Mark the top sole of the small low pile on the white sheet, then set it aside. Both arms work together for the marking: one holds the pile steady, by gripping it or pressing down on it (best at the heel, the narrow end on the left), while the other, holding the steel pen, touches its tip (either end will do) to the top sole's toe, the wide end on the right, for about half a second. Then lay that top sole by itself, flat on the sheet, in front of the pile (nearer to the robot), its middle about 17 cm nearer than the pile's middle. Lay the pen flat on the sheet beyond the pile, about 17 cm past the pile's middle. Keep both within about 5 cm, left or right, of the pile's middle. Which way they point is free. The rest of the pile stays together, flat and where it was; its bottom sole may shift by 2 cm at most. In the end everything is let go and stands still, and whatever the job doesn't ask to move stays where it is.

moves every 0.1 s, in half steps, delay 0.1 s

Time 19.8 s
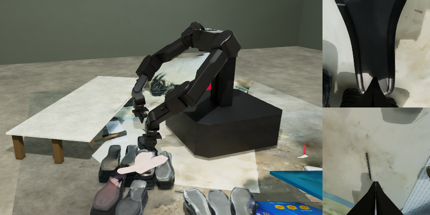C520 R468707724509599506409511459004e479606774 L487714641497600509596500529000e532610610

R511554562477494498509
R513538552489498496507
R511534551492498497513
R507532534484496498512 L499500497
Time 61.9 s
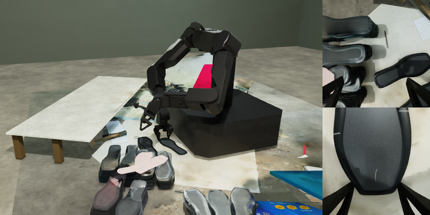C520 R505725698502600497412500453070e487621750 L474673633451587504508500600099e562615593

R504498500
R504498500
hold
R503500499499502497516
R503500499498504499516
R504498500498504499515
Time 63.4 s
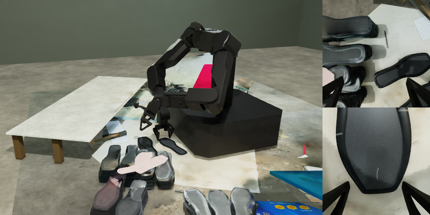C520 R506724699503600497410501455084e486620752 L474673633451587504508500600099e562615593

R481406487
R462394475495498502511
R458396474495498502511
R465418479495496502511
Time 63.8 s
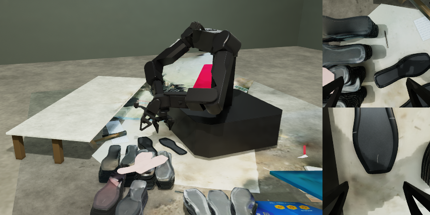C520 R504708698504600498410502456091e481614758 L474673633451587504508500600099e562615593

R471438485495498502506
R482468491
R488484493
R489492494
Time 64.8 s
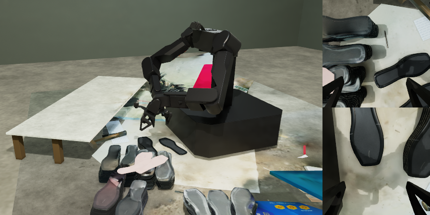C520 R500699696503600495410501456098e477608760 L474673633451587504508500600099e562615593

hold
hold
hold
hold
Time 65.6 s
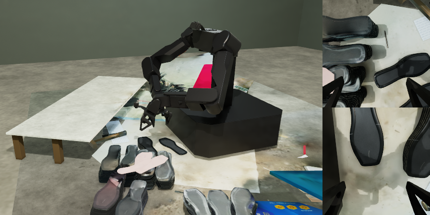C520 R500698696503600495410500456098e477608760 L474673633451587504508500600099e562615593

hold
hold
hold
hold
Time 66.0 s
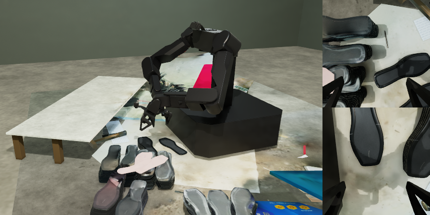C520 R500698696503600495410500456098e477608760 L474673633451587504508500600099e562615593

done
